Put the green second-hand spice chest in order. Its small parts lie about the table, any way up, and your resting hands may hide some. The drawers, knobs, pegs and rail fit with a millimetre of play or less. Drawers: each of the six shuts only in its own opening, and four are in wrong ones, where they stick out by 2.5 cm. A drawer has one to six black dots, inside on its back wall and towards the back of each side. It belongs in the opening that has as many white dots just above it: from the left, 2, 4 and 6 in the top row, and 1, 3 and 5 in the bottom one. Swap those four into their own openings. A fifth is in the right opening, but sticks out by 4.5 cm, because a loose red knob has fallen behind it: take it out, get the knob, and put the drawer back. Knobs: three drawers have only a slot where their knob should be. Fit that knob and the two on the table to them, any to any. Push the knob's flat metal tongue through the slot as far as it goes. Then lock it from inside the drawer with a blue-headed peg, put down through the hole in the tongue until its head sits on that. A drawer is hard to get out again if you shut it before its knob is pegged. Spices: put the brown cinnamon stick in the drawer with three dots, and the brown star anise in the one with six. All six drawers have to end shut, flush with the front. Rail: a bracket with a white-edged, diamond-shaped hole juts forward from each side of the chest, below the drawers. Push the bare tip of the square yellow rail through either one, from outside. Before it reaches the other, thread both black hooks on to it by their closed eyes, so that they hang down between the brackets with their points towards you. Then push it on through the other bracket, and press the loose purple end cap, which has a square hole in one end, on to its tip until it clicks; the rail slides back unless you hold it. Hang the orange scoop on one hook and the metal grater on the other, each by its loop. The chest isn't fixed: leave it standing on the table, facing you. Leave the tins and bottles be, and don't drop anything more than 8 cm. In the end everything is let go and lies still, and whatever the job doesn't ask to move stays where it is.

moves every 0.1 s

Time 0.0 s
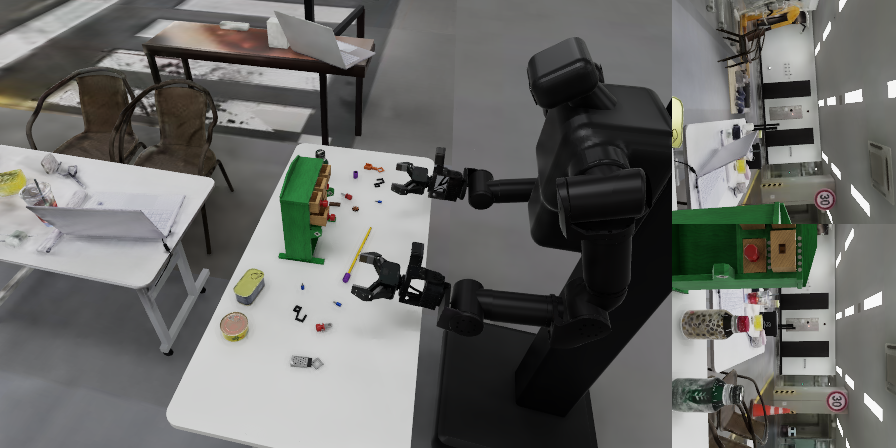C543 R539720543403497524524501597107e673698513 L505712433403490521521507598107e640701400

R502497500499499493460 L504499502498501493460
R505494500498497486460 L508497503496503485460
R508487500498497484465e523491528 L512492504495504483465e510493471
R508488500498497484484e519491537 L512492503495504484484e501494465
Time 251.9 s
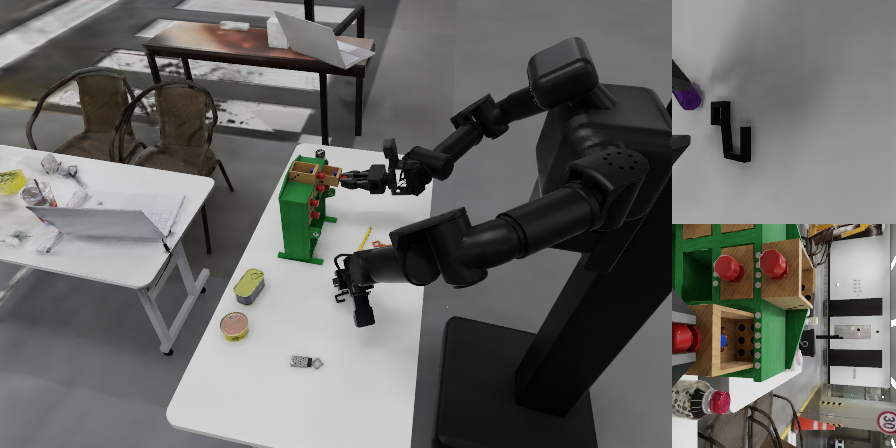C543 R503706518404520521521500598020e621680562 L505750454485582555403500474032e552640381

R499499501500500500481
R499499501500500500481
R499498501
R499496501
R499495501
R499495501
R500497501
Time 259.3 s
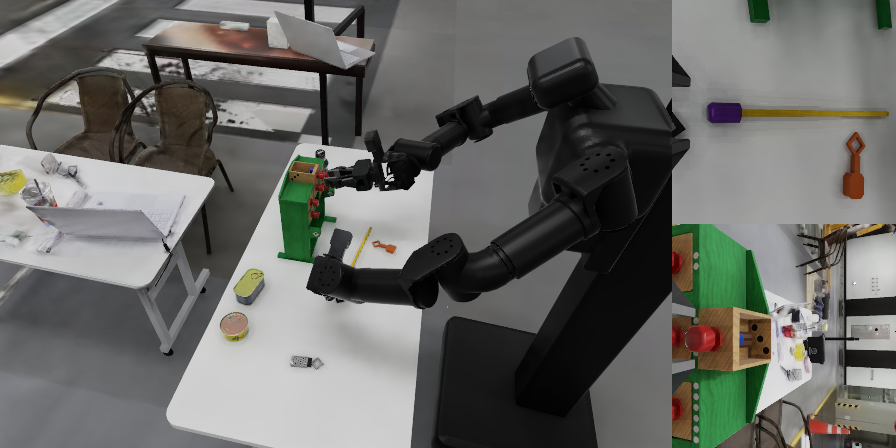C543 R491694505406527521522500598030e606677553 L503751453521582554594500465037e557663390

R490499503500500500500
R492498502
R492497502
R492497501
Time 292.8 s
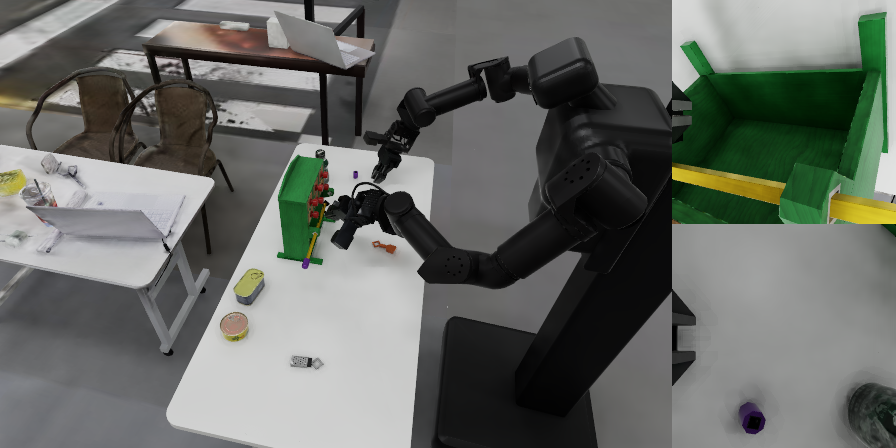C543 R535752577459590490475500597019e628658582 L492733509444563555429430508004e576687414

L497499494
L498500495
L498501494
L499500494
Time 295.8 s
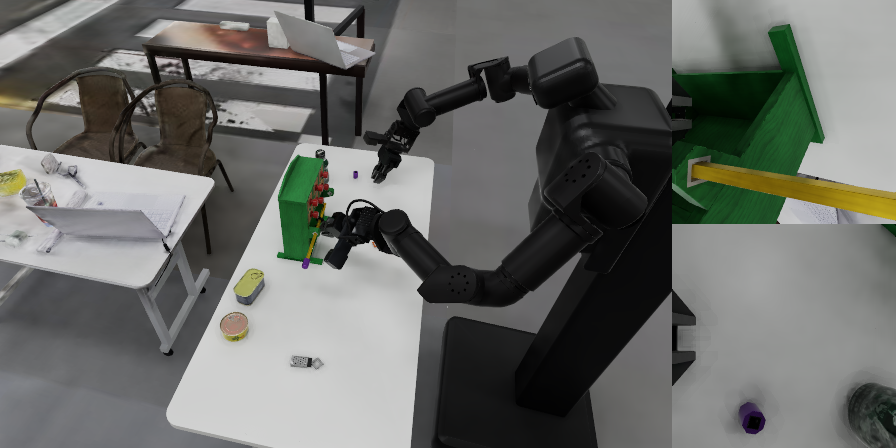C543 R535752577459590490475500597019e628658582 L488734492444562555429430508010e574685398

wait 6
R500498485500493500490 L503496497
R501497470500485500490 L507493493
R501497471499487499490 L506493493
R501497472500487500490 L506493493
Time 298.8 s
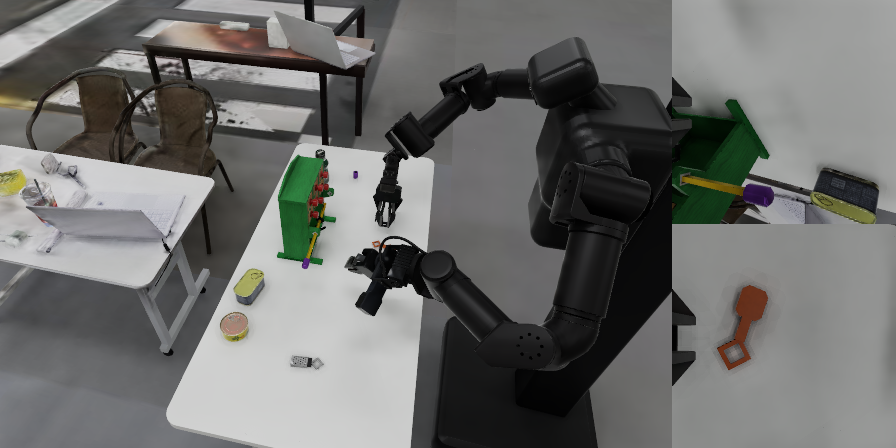C543 R537746511491591459402500521019e609659571 L508728451445563555429430508010e594679358

R500500471500487500490
R501501468500485500490
R501501471500487500490
R501503472500487500490
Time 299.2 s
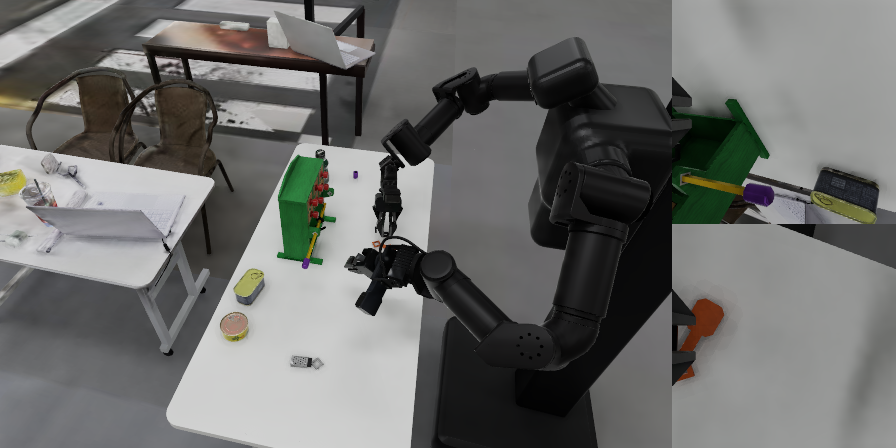C543 R538747498499590457400500501019e603660565 L508728451445562555429430508010e594679358

R500504469500485500490e485508479
R501503471500487500490e487508481
R502507475499489500490
R502511481500490499490
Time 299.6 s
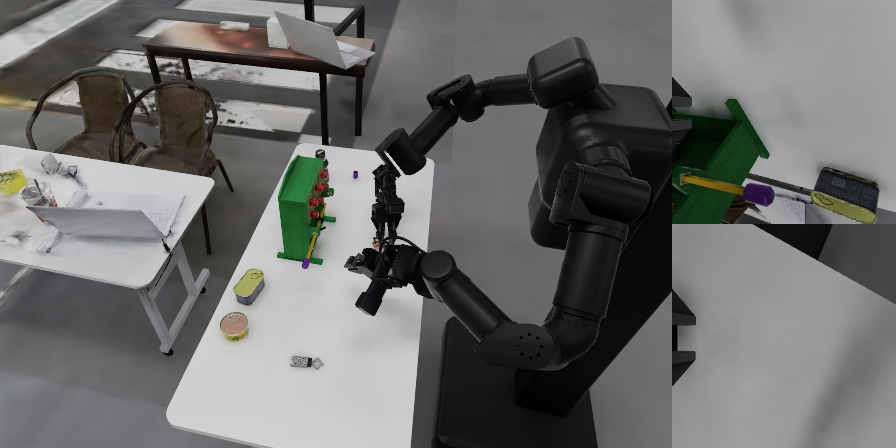C543 R538748488506590458401499483019e598662558 L508728451444562555429430508010e594679358

R502512482500490499490
R501510484500492500490
R501507490501495500490
R502508495
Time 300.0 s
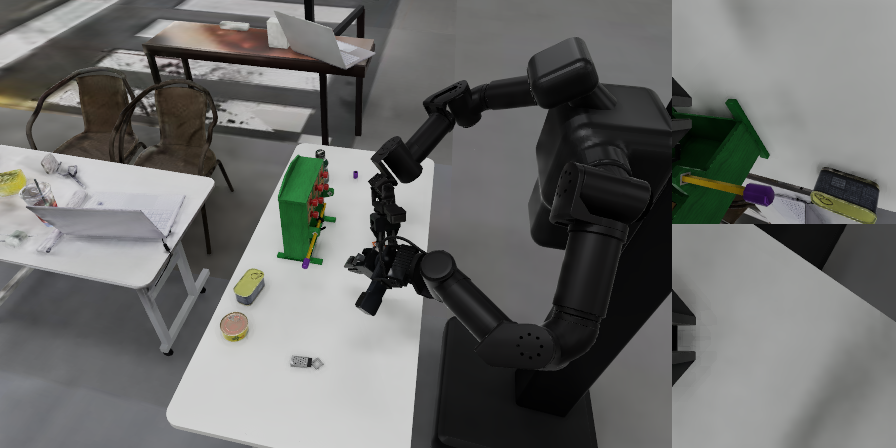C543 R538751483510591459403499474019e595664553 L508728451444562555429430508010e594679358

R502509499
R502510500
R502508499
R501508499
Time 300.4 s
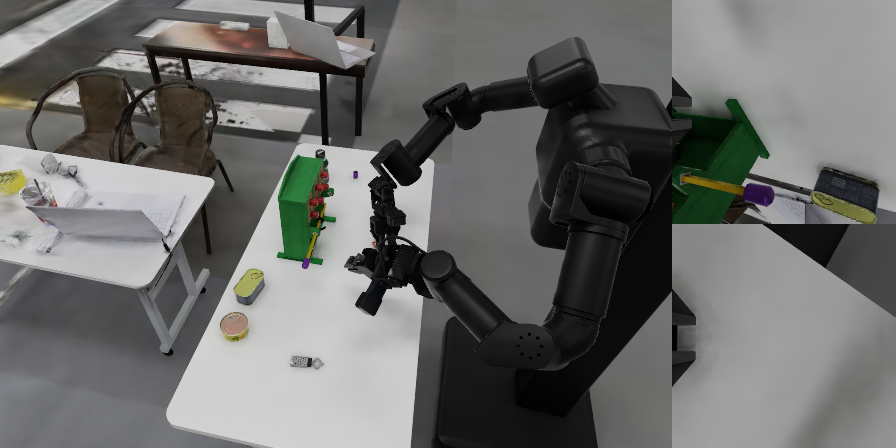C543 R538754483510591459403499474019e594665551 L508728451444562555429430508010e594679358

R501508499
R502507499
R502506499
R501504499500500500515
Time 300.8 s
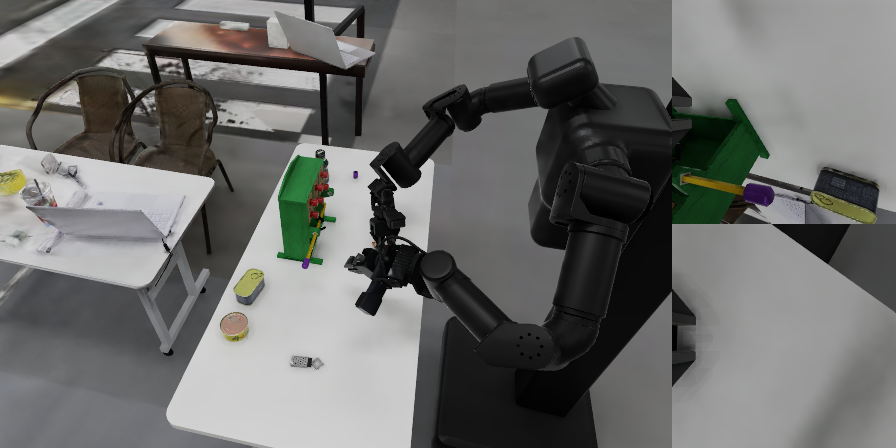C543 R538756483510591459403499474019e594666550 L508728451444562555429430508010e594679358

R501502499500500500515
R501501499500500499513
hold
R501501499
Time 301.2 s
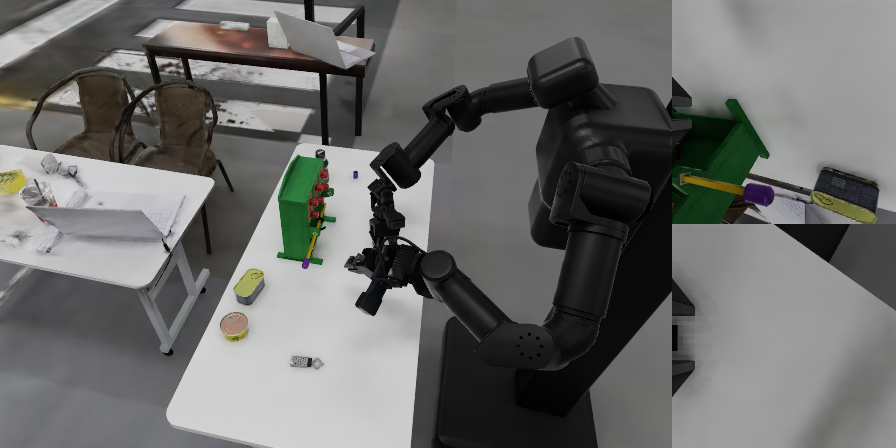C543 R538756483510591459403500474032e594666550 L508728451444562555429430508010e594679358

hold
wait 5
R500488500 L501500500492509508500
R500476500 L501500500484518516500
R498480501502520492506 L500502498480522519500
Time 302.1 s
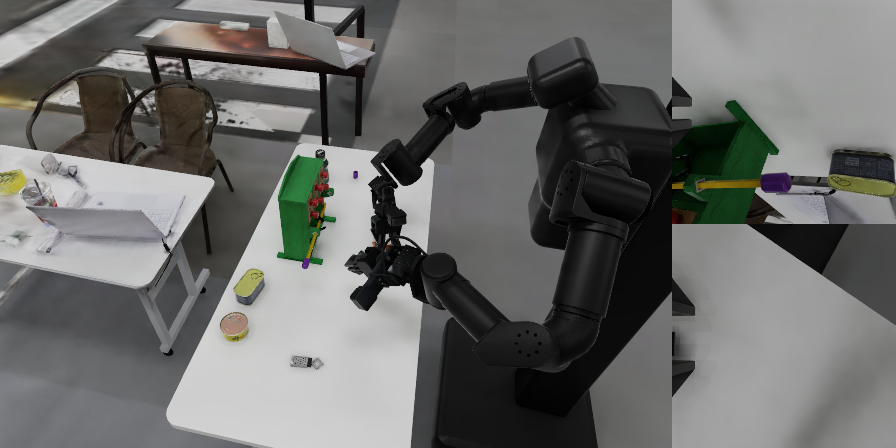C543 R539752483512591459402503480033e594665551 L508728451444562555443423529010e592676356

R497491502505542483506 L500502499480522519500
R501498498505549478500 L500501499480521519500
R502498494505548478500 L500501499481521519500
R501498494505549478500 L499501499481522519500
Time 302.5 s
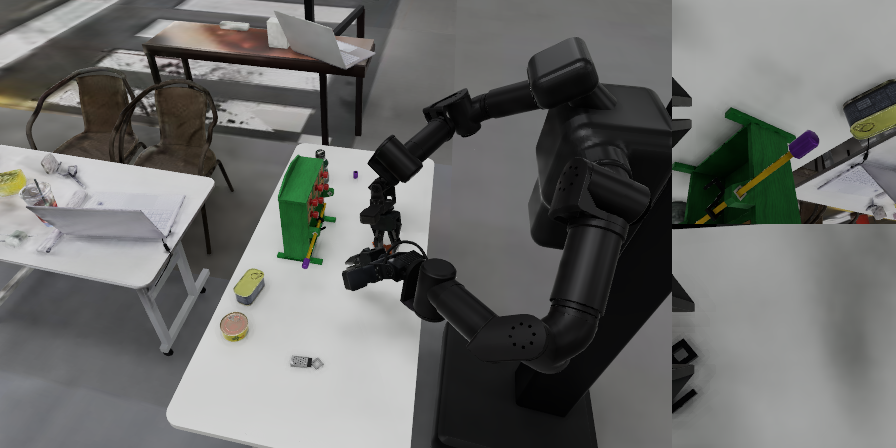C543 R538751484510591461417530548037e594669546 L508728451444562555480426564010e588670354

R501498494504550478500 L499500498481522519500
R501498493503551477500 L498499498481521519500
R503499491502551476500 L499499499481521519500
R499494512503538488500e508510497 L499499500483519517500
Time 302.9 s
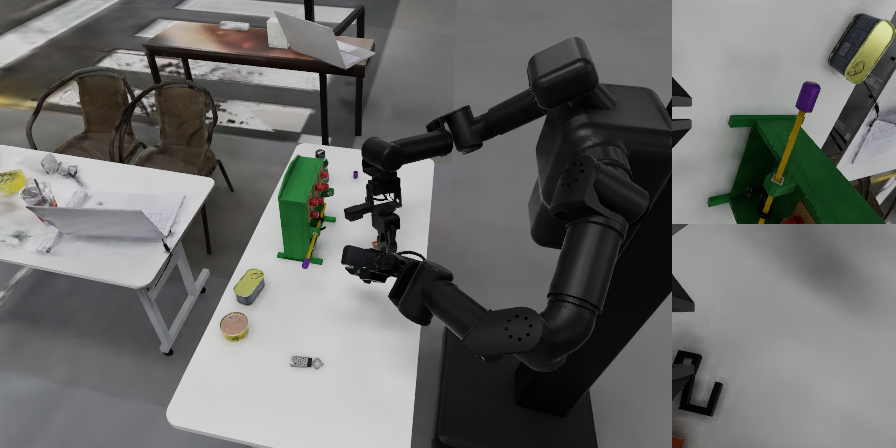C543 R538751483508591460463540584037e595676535 L508728451444562555521447582010e584665353

R498489528503529497500e522516516 L499499499485517515500
R498488538503521503500e529517527 L499499499488514512500
R497492548504515508500e534515537 L499499499488514512500e498498500
R497499547505510510500 L499499500487515513500e498498501
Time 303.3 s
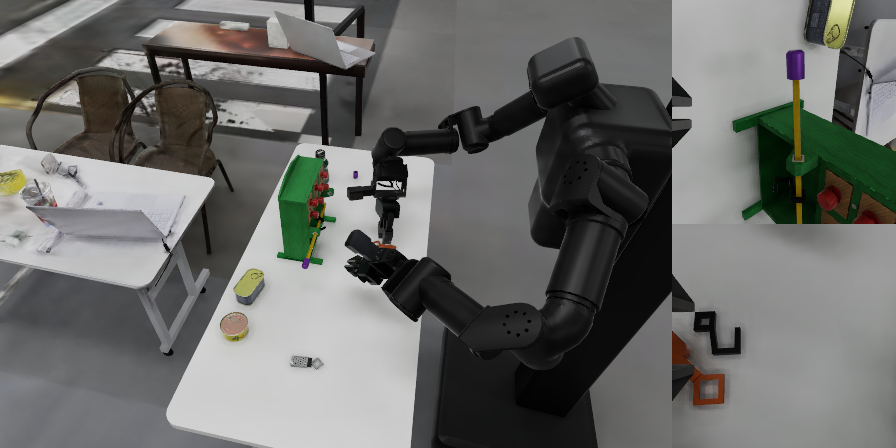C543 R536747496493593463482535592037e604680544 L508729450445562555548470582010e582663353

R498501537504506510500 L499499500488514512500
R498501537504505510500 L500499501488514513500
R498501539504505510500e527495535 L500499501487515513500
R497501537504506510500e525492534 L501499501488514512500
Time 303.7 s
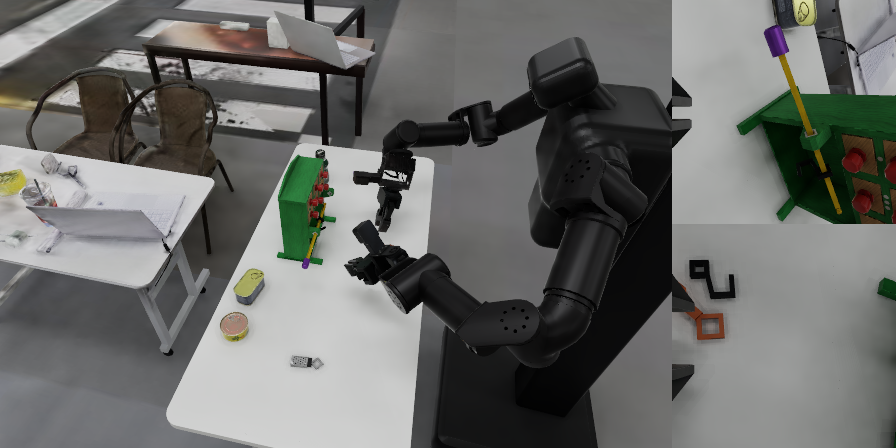C543 R534747509477592468485529595037e614681555 L508729451444562555568496574010e580661353

R499503540506505510500 L500497501488514513500
R499503539505505510500 L501499501487515513500
R499502536504505509500 L501499501488515512500
R499502537504506509500 L507504507496511506500
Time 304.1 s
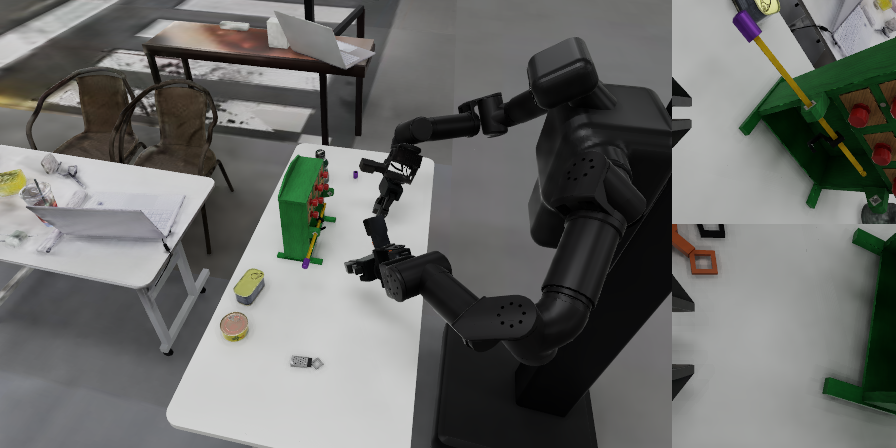C543 R532747524462589476489521597037e624679564 L508728451445562556580519558010e579660353

R498502538504506510500 L513511513503507501500
R499503537504505510500 L515515515506506499500
R499503536504505510500 L516516515506506498500
R499503537504506510500 L515516514506506498500
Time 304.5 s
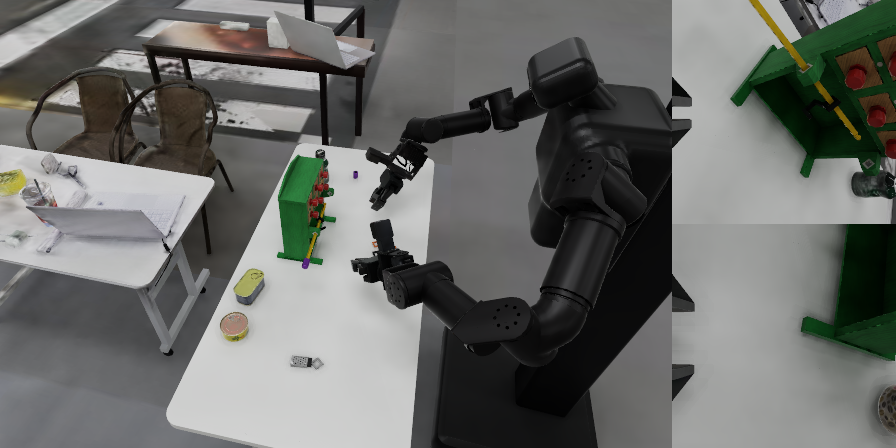C543 R530748538446583484494515599037e634678569 L513733457450557565584515551010e580663355

R500503536504505509500 L514515514506506499500
R500503536504505509500 L514515514505506499500
R498502537504506510500 L516516515506506498500
R499504536504506509500 L515515514506506499500
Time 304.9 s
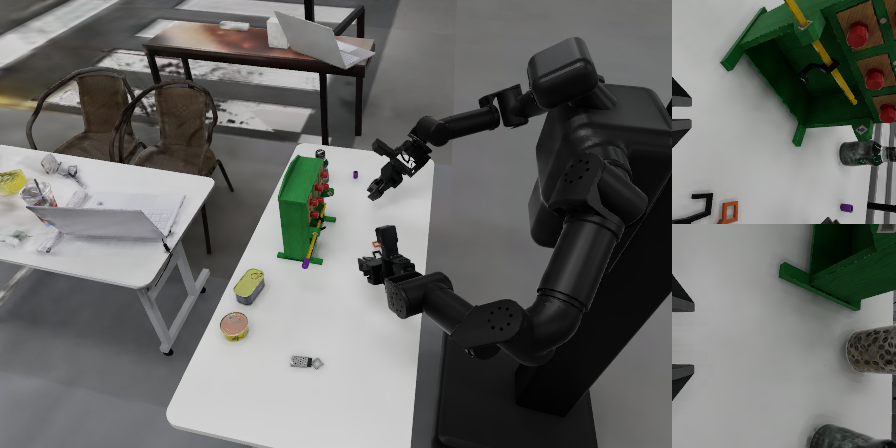C543 R528748552434575493500510600037e642677572 L518738463457551574589510545010e581668358

R500505537504506509500 L515516513505505499500
R499504538504506510500 L515515515506506498500
R500504537504505509500 L515514515506506498500
R499505536504505508500 L514515514506506499500e507518512
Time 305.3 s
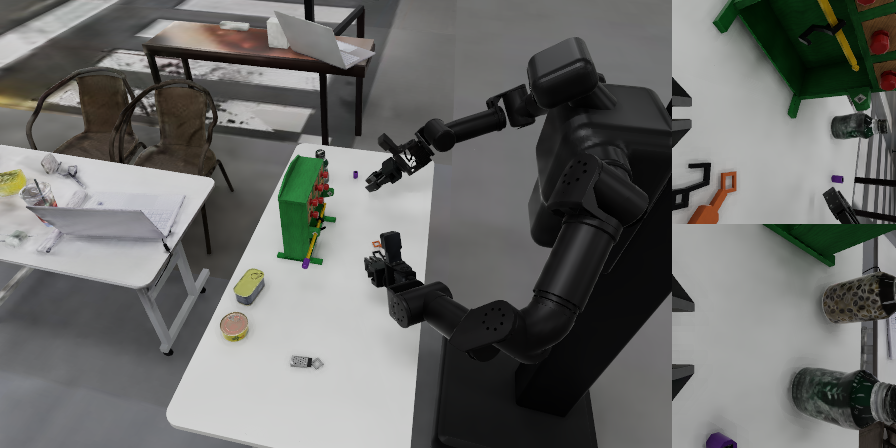C543 R526749566424565501506505600037e646677572 L523744469464546581592506538010e582673362

R498504537504506509500e508509492 L514515514506506499500e508519513
R498504533503506509500e506511490 L513514513505505499500
R501504520501504505500 L507509508503503499500
R500503517502503504500 L506506507503502499500
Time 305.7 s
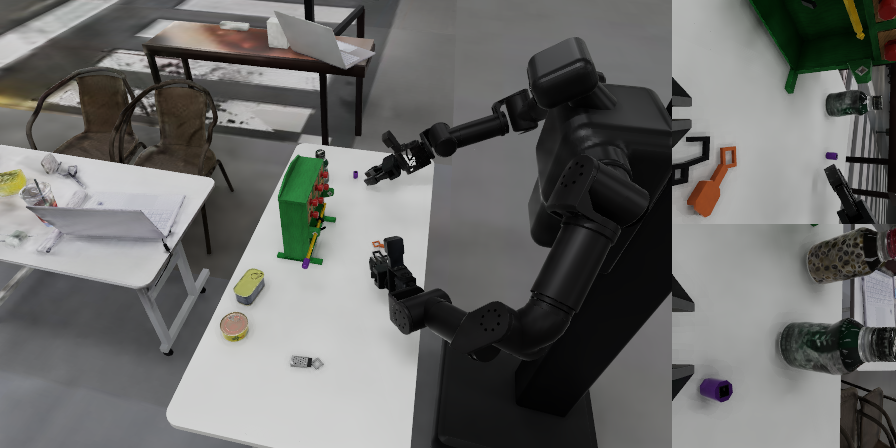C543 R526750577418557508512503599037e648680570 L527748474469541586595503532010e584679366

R497500517502503505500 L507506506503502500500
R499502517502503504500 L508507507503503500500
R499502513501502504500 L507506505502503499500
R499501511501502503500 L505504504
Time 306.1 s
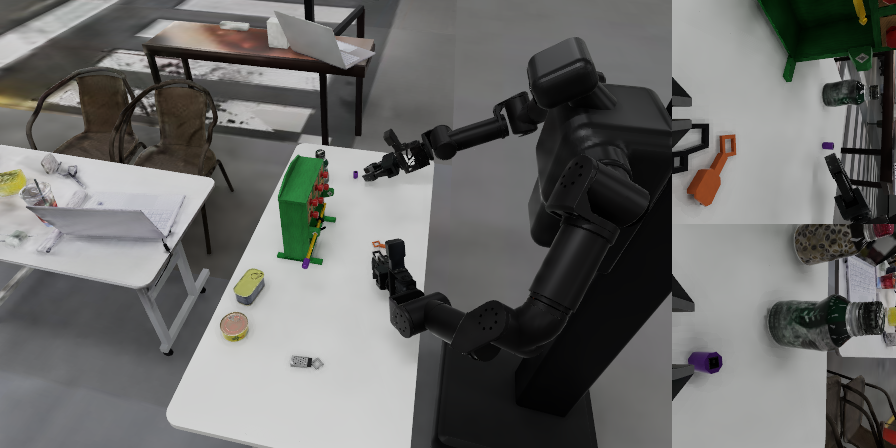C543 R525750583415551513515501599037e648681568 L530750476472538588596501529010e584681369

R499501509501502502500 L504503504502502500500
R498499509501501502500 L504503504
R498499508501501503500 L504504503501501500500
R498498509501501503500 L504503504502501499500
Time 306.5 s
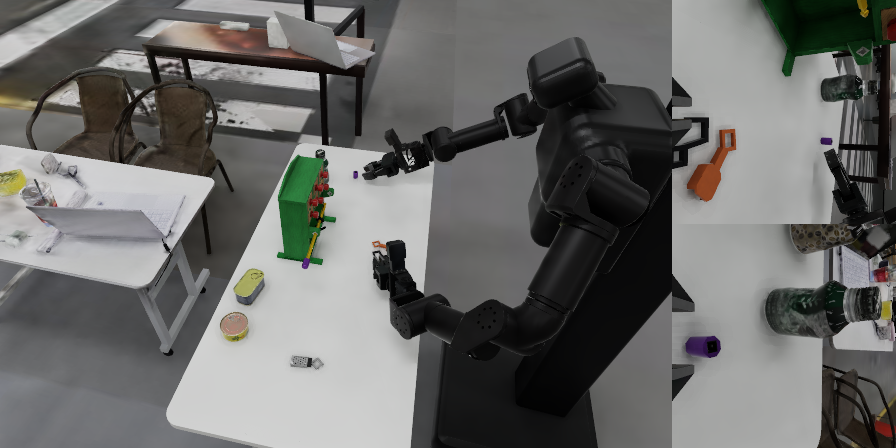C543 R525751586413548515517501599037e647682567 L531752477474536590596501528010e585683370

R499500507 L504502503
R499499505 L502501501
R498498502
R498498501
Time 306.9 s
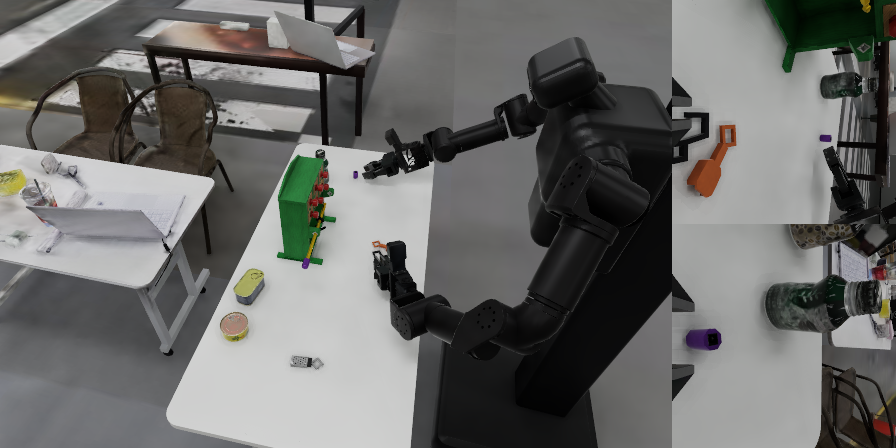C543 R525751588413547515517501599037e647683567 L531752478475535590596500527010e585684371

R498498501
R498498500
R498498500
R499498500
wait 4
R492504503501497500500 L498503508500501500500
R486507504501493500500 L496505515
R484507504500493500500 L496505517
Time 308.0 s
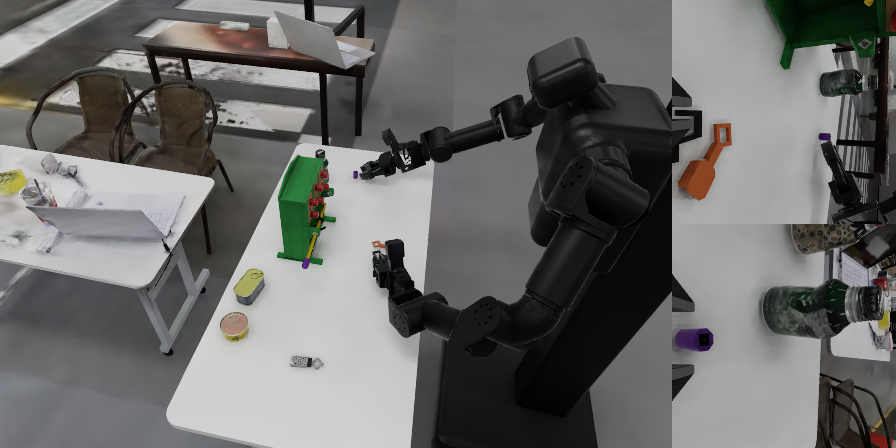C543 R522752589412547511512500599037e643683566 L531753481475535590596499527010e584685374

R487505504500495501500 L497505513
R490503502500497501500 L498504509
R493504501 L498503507
R493503500 L498503506
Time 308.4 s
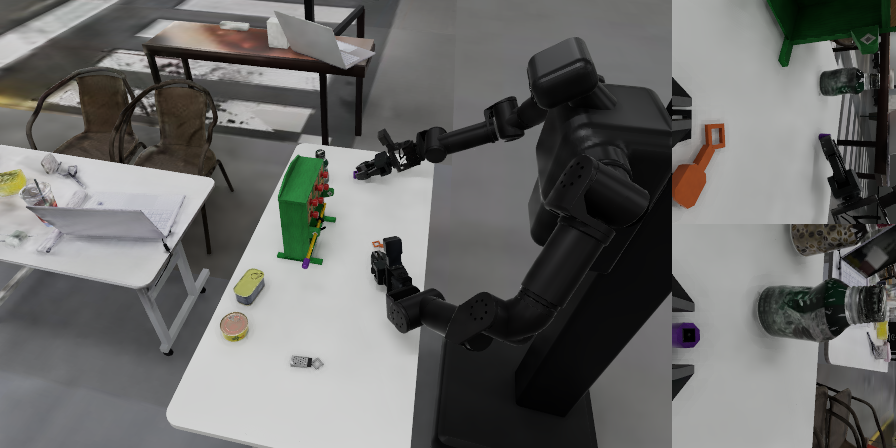C543 R518754590412546507507500600037e637684564 L530754485475535590596499527010e584686378

R493504499 L498503507
R494503498 L498502505
R495503499 L499502504
R495503499 L498502504
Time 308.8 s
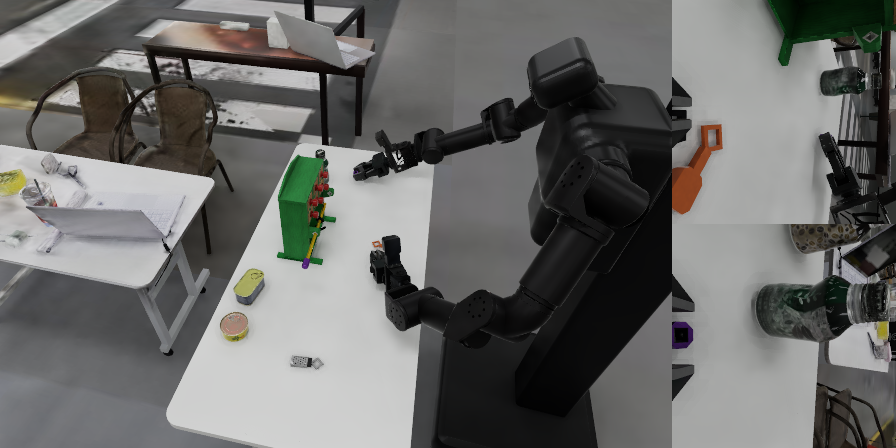C543 R516755590412546507507500600037e634684563 L529755487475535590596499527010e583687380

R496502499 L499502505
R497502498 L499501503
R499502499500499499463 L500501501500501501491
R500501499500499499463 L500501500500501501491
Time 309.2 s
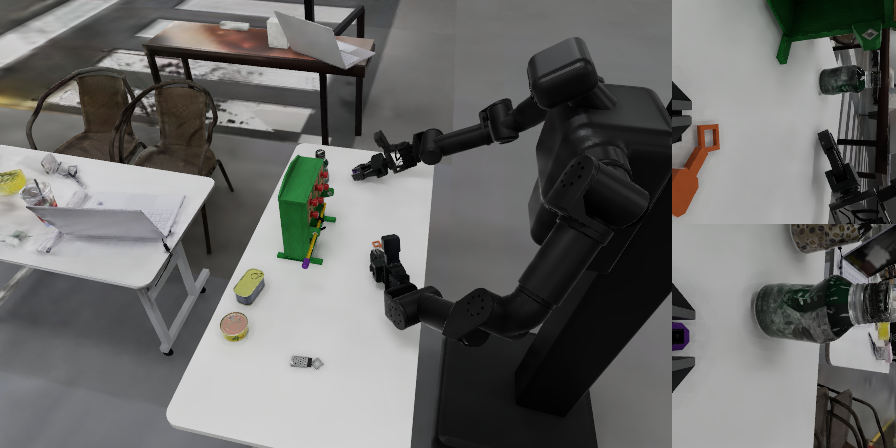C543 R515755590412547506507500600027e632684562 L529755488476535591597499526004e583688381

R500500499500500500474
R500501499500500500484
R500501499500500500483
R500501499500500500483
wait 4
R500490500 L500489500
R500478500 L500478500
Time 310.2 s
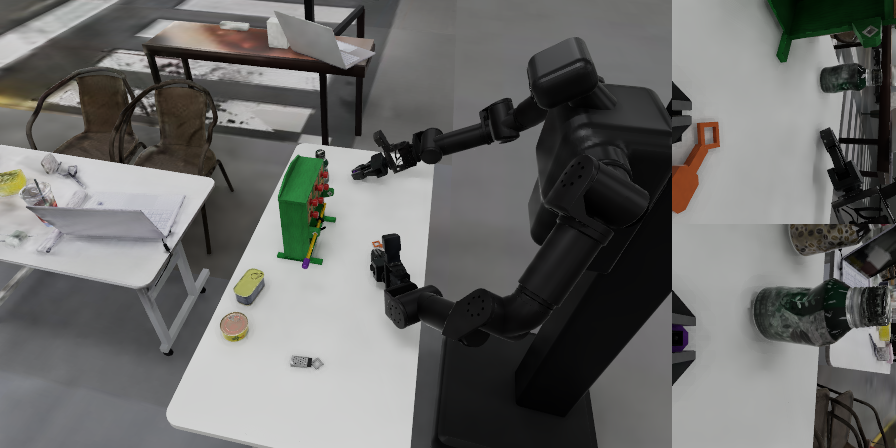C543 R514753589412547506507500600018e634683564 L530754488476536590597500526004e583687380

R502478499502495494490 L499481501505493483496
R504486497504490489490 L498490501510486465497
R504490494506487487490 L501496501511484459497
R503492492506487487490 L501497501512484459496
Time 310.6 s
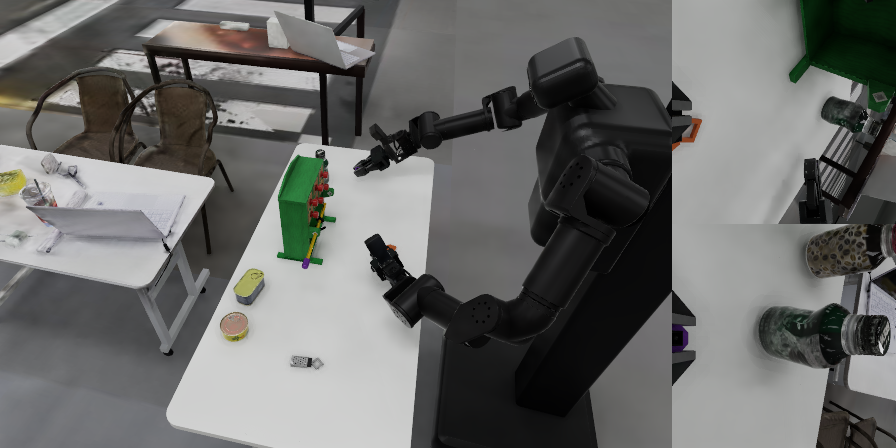C543 R517750587421561498493495600018e635677571 L529751488476536590578453540004e584686377

R503494491506488487490 L500496501512484460497
R502494490506488487490 L499497501512483459497
R502495490506487487490 L498496501511483459497e512510505
R502495491506488487490 L498497501511484459497e514511507
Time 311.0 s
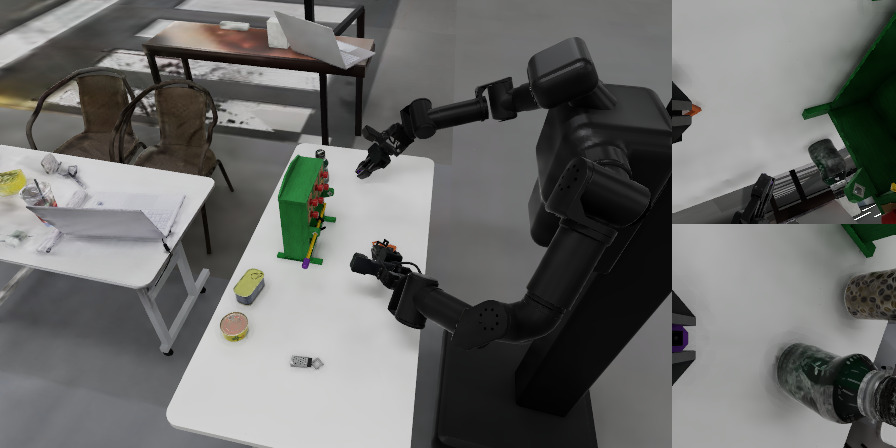C543 R520750582436576490474490596018e631671574 L530751488477536590526413542004e588689379

R502496491505488487490 L497497500512483459497
R501495490505488487490 L497498499511482460497
R501496491506488487490 L498499499511483459497
R501497489506488487490 L499499499511483459497
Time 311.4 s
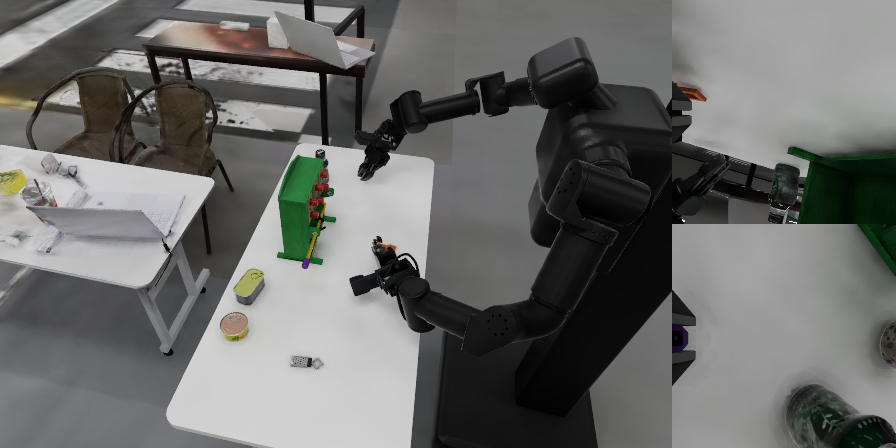C543 R522751578455588487456490589018e623666575 L530750489476536590462411525004e593693382

R501498489505488487490 L488490505504485476497
R501498490505488487490 L479481512498487491497
R499498494503493493490 L484479512499492498497
R499498494503493493490 L483482513498492498497
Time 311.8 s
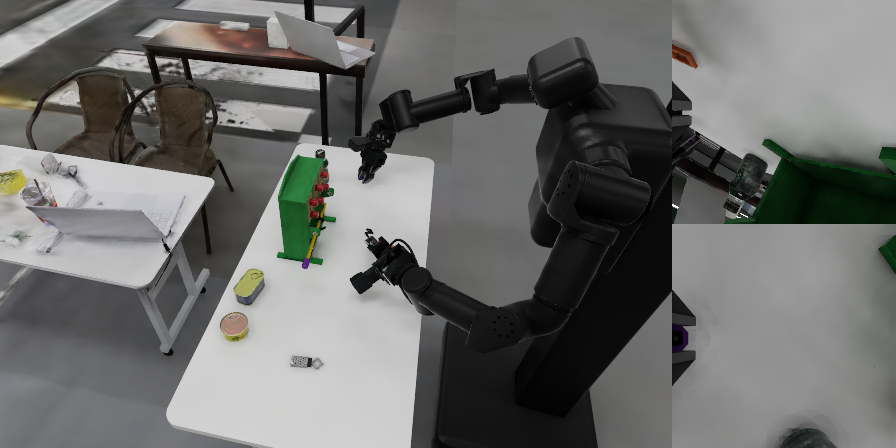C543 R524751575471595487442494581018e615663572 L524746492468542585445419519004e596696385

R504501493505491489490 L476486515495489497497
R500499493504493492490 L482483516498492499497
R499498492503492492490 L481485515498492499497
R504500494504491489490 L474488515495490497497
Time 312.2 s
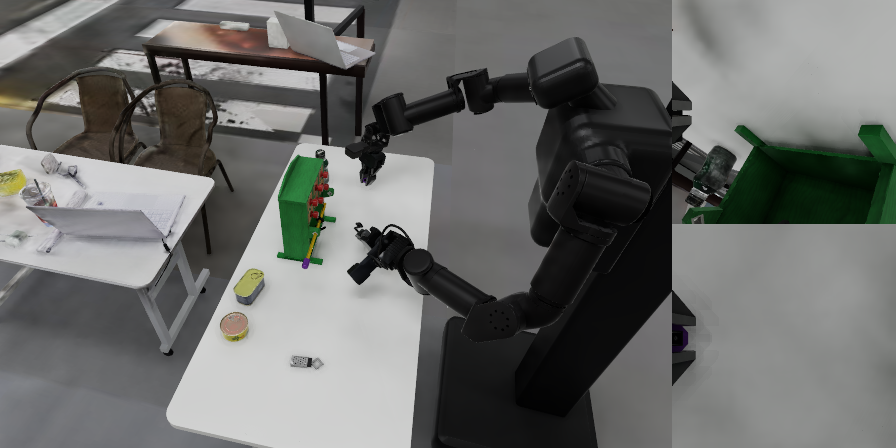C543 R526752572487599490433499574018e609662569 L516742497459549577439422517004e596697392

R500499493503493493490 L480485516498493499497
R497504497502497498490 L479486516497492499497
R500510502 L474490517495489497497
R500509500 L481487518498493498497
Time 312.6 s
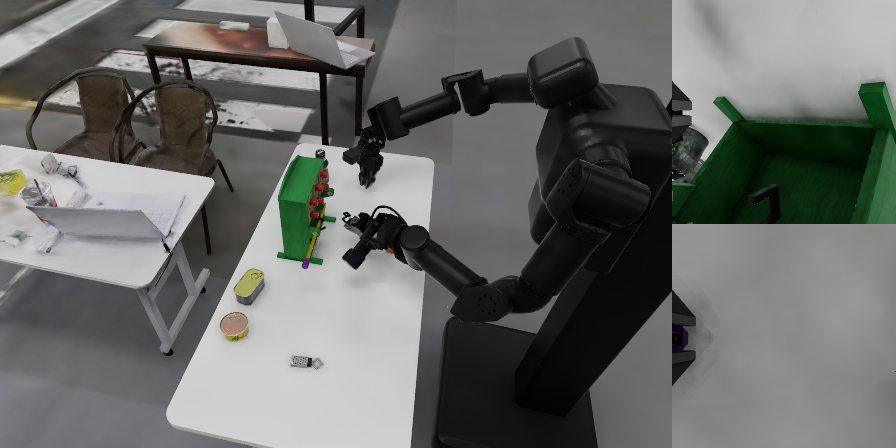C543 R526754571491599492429499571018e605661566 L507737504452554569435425513004e592697403

R501507499 L481489515497493499497
R500505500 L478494511495491498497e481491521
R500505500 L480489517497493498497e478488521
R500503500 L487491509498496500497
